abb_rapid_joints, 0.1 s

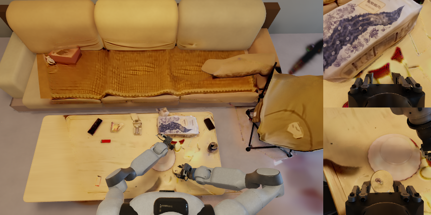R joints -10 35 -82 109 54 -21 9, 283 -90 149, 24 44 -86, 89 -46 1, 50. L joints 33 -81 32 -57 -37 35 -8, 509 -67 52, 40 -33 -86, -62 -78 0, 44. Camera 66 31 1598, 44 -1 -90, 1 -100 1
T_ROB_R: MoveAbsJ [-10.1,35.5,-82.4,109.0,54.4,-21.2,9.2], vmax, fine, tool0;
T_ROB_R: g_MoveTo 49.9;
T_ROB_L: MoveAbsJ [33.1,-81.3,31.5,-56.6,-37.2,35.4,-8.5], vmax, fine, tool0;
T_ROB_L: g_MoveTo 44.3;

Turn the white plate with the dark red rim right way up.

T_ROB_R: g_MoveTo 39.7;
T_ROB_L: MoveAbsJ [33.2,-81.3,31.7,-56.5,-37.2,35.4,-8.7], vmax, fine, tool0;
T_ROB_L: g_MoveTo 43.5;
